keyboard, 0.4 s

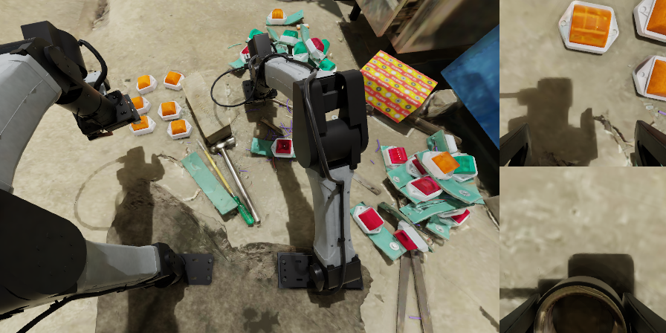R 27 551 488, -13 88 45, 96 0 27, 54. L -320 423 279, -14 95 26, 87 0 49, 69. Camera 563, 1 93 37, 100 -1 0

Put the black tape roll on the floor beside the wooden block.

R> d2 r6 s9 k1 z24 L> d50 f20 s21 k2 q4 l1 z5
